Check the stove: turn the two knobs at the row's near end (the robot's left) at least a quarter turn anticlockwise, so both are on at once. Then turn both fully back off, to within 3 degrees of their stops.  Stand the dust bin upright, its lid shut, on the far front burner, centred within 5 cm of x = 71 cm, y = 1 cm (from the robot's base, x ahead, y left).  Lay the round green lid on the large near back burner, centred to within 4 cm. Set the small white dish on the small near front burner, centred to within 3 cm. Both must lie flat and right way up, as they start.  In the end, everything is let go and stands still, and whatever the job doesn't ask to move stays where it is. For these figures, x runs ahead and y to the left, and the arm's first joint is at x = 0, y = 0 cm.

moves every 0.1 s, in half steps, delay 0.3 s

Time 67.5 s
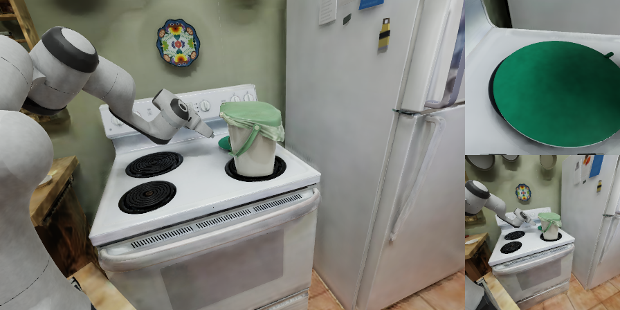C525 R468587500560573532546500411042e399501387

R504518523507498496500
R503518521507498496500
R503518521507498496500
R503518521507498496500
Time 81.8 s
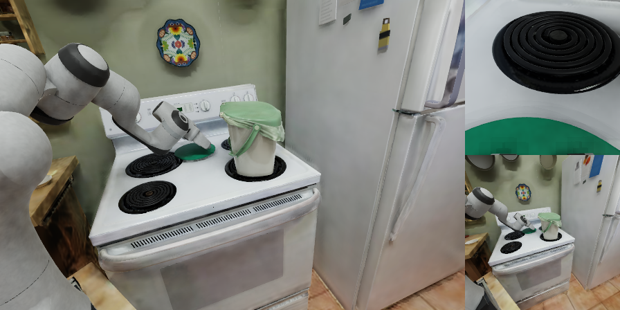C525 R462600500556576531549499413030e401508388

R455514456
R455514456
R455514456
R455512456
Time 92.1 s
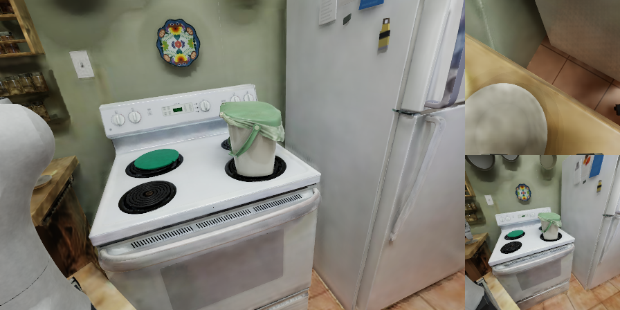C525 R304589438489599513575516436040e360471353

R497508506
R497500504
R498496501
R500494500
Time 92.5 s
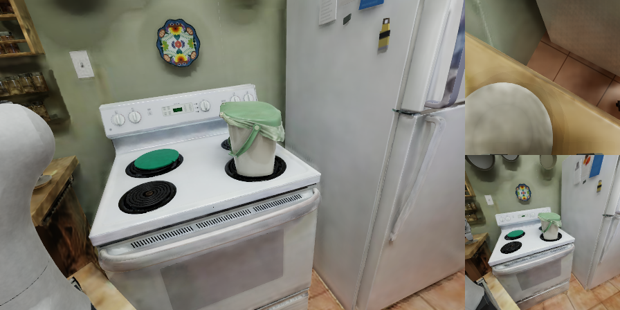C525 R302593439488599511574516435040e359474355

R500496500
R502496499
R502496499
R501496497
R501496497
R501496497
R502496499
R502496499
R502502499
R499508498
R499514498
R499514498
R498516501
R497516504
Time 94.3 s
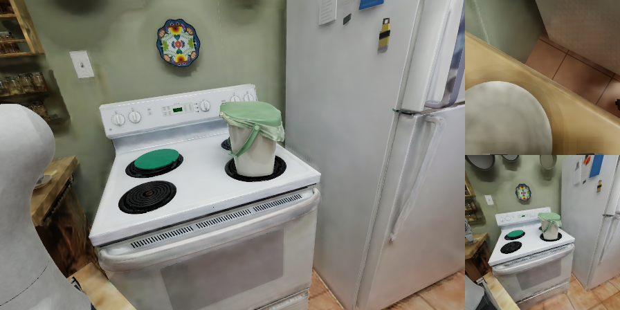C525 R302596439488599510574515434040e358476356

R497516506
R497518506
R497518506
R497518506
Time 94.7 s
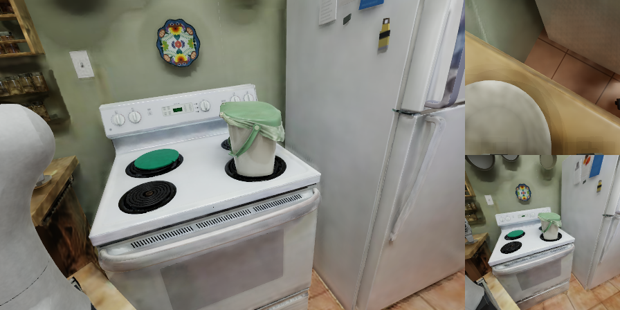C525 R302598439488599510574515434040e357478357

R497518506
R497518506
R497516506
R497516506
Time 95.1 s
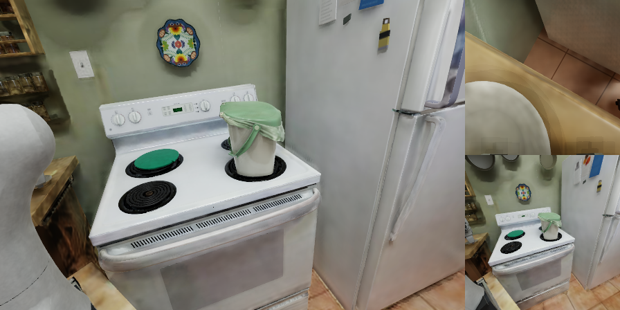C525 R302601439488599510574515434040e357479357

R497516506
R497516506
R497516506
R497516506
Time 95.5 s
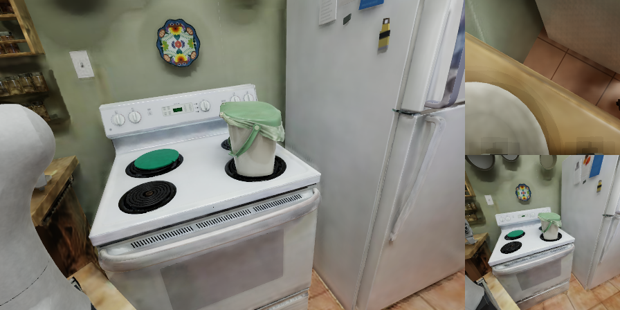C525 R302603439489599509574515434040e356481358

R497518506
R500500500500500500500
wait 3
R498498501500500500483
R496498505500500500483
R496498505500500500471
R498500501500500500482
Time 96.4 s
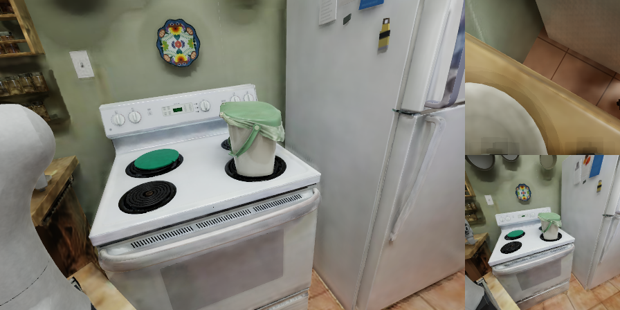C525 R302605439488599509574515434035e356482359

R502504499499500498485
R504506495499500498486
R503508494499500498486
R505494493
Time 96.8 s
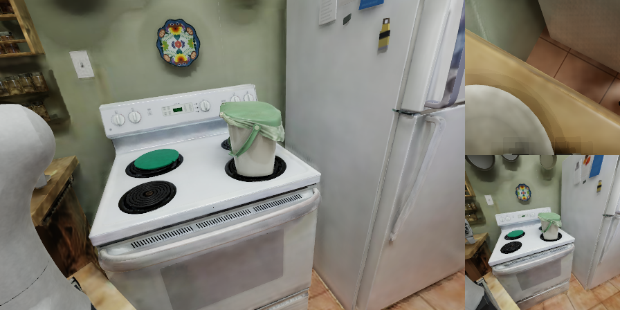C525 R301603440488599510574516434015e356482359

R505478493
R518438490
R532402487
R563372477498500496488
R591354466498500496491
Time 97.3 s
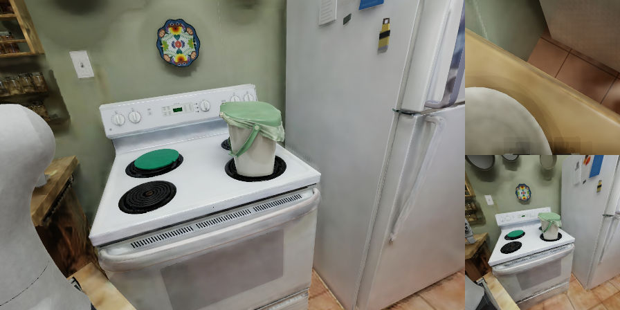C525 R300602441487599510573517434014e357481358

R584386461498500496493
R565422460498498496494
R541460462500498496495
R526486468500498496495
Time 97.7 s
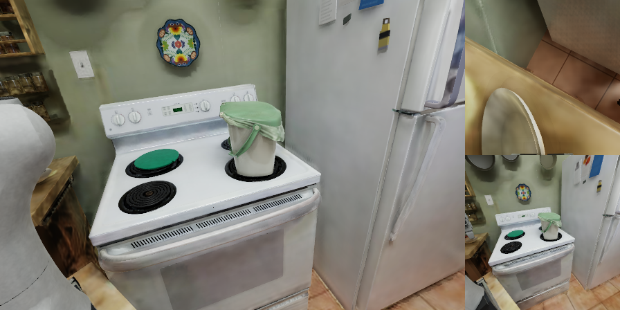C525 R305588443486599510573517434006e361473356

R521496475502498495495
R516496480
R514492483
R512490484
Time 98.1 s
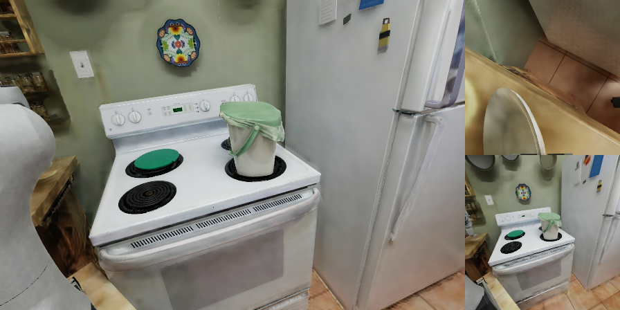C525 R309581440486599509573516433006e365466352

R513490486
R513490486
R513490486
R514488488
R513488491
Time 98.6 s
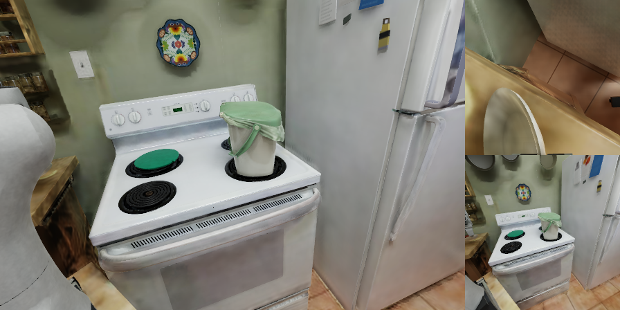C525 R310582439487599508573515433006e365466352

R513486491
R513486491
R513486491
R513486491
R513486491
R513488491
R510490492
R506494494
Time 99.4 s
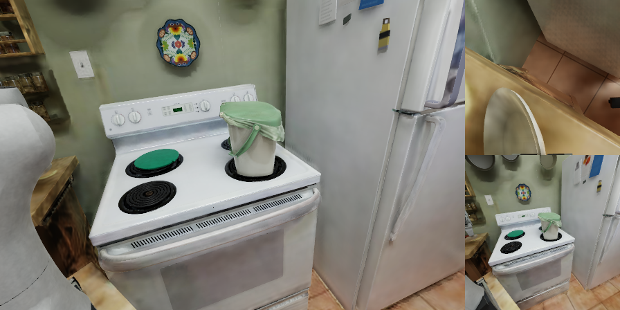C525 R310582439487599509574515434006e365465352

hold
hold
hold
hold
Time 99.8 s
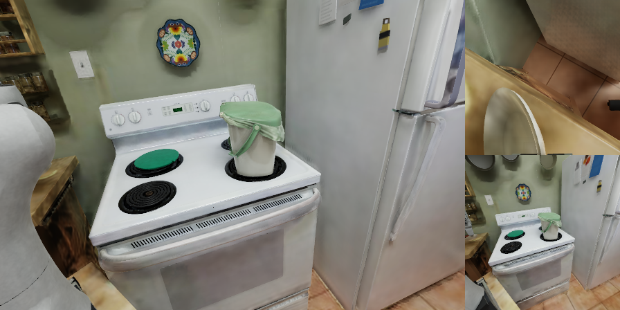C525 R311580438488599509574515435006e366463351

hold
hold
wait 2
R501502502e499502503
R512504505e503500505
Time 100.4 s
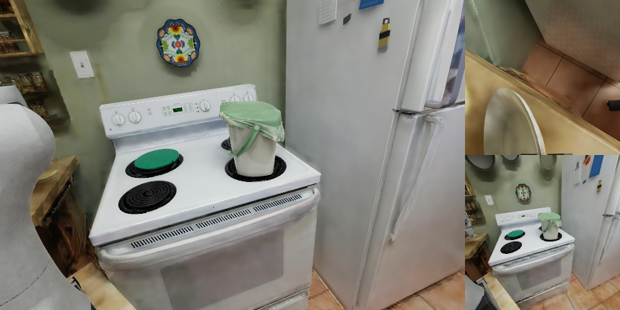C525 R311580438488599510574515435006e366463350

R528506510497498499495e509500509
R549508514496496500495e518496513
R569510517492494502495e528494519
R588512520491490505495e538490523
